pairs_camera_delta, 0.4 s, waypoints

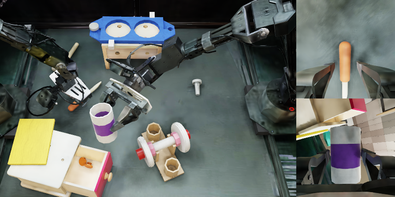R -113 62 766, -64 71 -30, 71 40 -57, 58. L -241 7 998, -1 55 84, -77 -54 34, 42. Camera 857, 2 -55 -84

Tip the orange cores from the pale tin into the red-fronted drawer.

R: position x=+9 y=+5 z=+45 rotation rx=+12.8 ry=-13.4 rz=+0.9 grip=-15 | L: position x=+0 y=-1 z=+0 rotation rx=+0.1 ry=+0.0 rz=+0.0
